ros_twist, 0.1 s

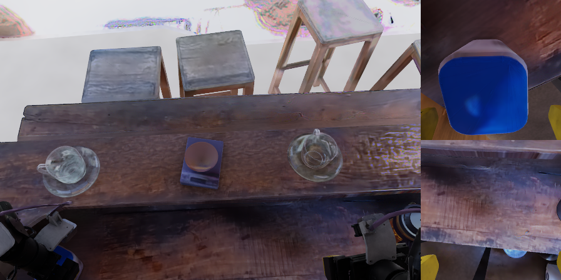R 207 -262 261, 50 15 -86, 27 -96 -1, 94. L 149 393 116, -3 -2 -100, -32 -95 3, 93. Camera 54 11 956, 48 5 -87, 10 -100 0

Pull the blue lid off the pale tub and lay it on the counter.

right_twist: {linear: {x: 0.000, y: 0.000, z: 0.000}, angular: {x: 0.00, y: 0.00, z: 0.00}}
right_gripper: {position: 0.094}
left_twist: {linear: {x: 0.000, y: 0.001, z: -0.021}, angular: {x: 0.04, y: -0.01, z: 0.00}}
left_gripper: {position: 0.088}
